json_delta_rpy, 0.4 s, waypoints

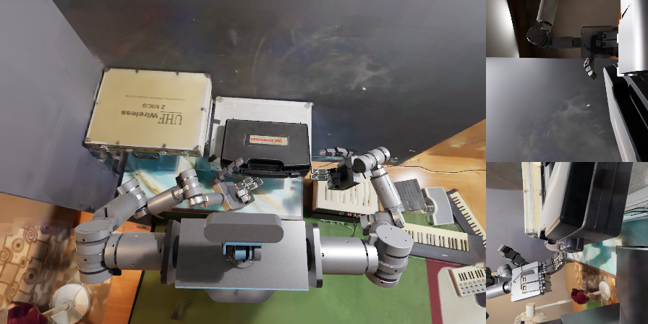R 408 -358 310, 17 98 7, 71 -17 68, 119, tips -103 -17 160, -179 -143 143, -158 -168 144, -51 -80 43, -35 -101 42. L 329 -25 396, 54 -70 47, -34 -69 -64, 164, tips -105 8 160, -202 185 112, -177 206 118, -47 84 41, -28 103 41. Camera -13 3 1482, 34 0 -94, 2 -100 1

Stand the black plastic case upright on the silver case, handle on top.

{"right": {"position": {"x": 0.6, "y": 13.3, "z": -0.3}, "rotation": {"roll": -0.2, "pitch": -0.1, "yaw": -0.1}, "grip": 0.73, "thumb": {"thumb_x": -0.1, "thumb_y": -0.2, "thumb_z": -0.1}, "index": {"index_x": 0.2, "index_y": 0.2, "index_z": 0.1}, "middle": {"middle_x": 0.2, "middle_y": 0.2, "middle_z": 0.1}, "ring": {"ring_x": -0.1, "ring_y": 0.0, "ring_z": -0.4}, "little": {"little_x": -0.2, "little_y": -0.1, "little_z": -0.5}}, "left": {"position": {"x": 4.9, "y": -1.0, "z": 19.0}, "rotation": {"roll": 0.0, "pitch": -0.5, "yaw": 0.6}, "thumb": {"thumb_x": 0.0, "thumb_y": 0.2, "thumb_z": 0.0}, "index": {"index_x": 0.5, "index_y": -0.5, "index_z": 0.6}, "middle": {"middle_x": 0.1, "middle_y": -0.1, "middle_z": 0.1}, "ring": {"ring_x": 0.0, "ring_y": 0.0, "ring_z": 0.1}, "little": {"little_x": 0.0, "little_y": 0.0, "little_z": 0.1}}}
